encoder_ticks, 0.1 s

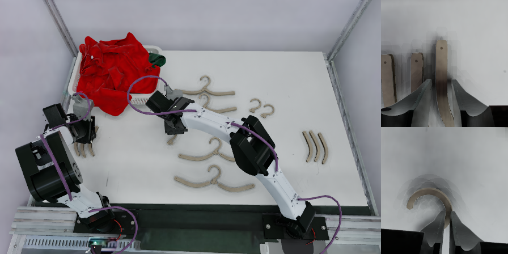R joints 54 137 116 -48 21 43, 338 96 27, 47 7 -88, 12 -99 -1, 8. L joints 29 90 41 -5 26 32, 322 419 21, 65 -14 -75, -20 -98 0, 25. Camera -156 15 947, 48 2 -87, 3 -100 -1
2664,3604,3371,1497,2284,2541,8,2376,3074,2512,1985,2349,2415,25

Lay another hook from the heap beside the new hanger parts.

2665,3606,3358,1511,2304,2547,0,2376,3074,2512,1985,2349,2415,24
